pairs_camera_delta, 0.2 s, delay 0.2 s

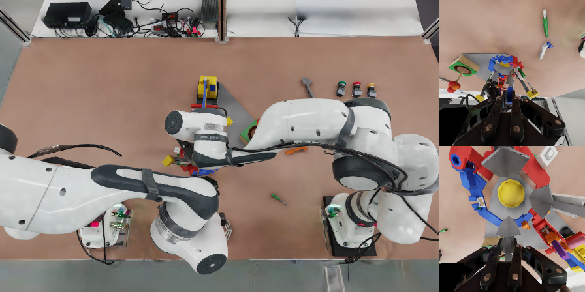R -12 -36 980, 35 10 93, -58 -76 29, 26. L -84 108 798, -18 -41 90, -96 26 -8, 13. Camera 1058, 0 -34 -94

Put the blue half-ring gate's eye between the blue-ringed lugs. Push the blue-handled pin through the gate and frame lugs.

R: position x=+0 y=-2 z=-3 rotation rx=+0.2 ry=+1.1 rz=+1.0 grip=-26 | L: grip=-13
